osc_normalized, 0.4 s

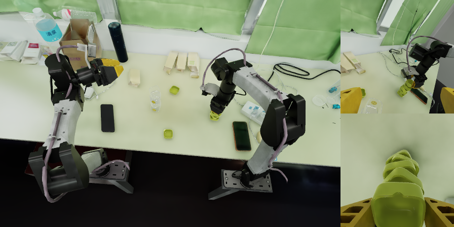R 293 -181 111, -3 -2 -100, 84 -54 -1, 44. L 297 233 334, 49 -87 0, -74 -42 52, 78. Camera -161 25 852, 48 1 -88, 7 -100 2

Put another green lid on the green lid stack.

[-0.001, -0.002, -0.021, 0.000, 0.000, 0.000, 0.30, 0.000, 0.000, 0.000, 0.000, 0.000, 0.000, -0.67]
